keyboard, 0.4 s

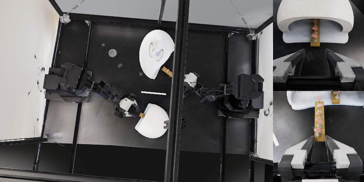R 222 1449 287, -64 58 51, 61 -2 79, 23. L -20 1449 97, 69 60 -40, -50 0 -86, 41. Camera 1488, -1 99 15, 100 1 0

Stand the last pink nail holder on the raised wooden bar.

R> a15 f2 w12 x23
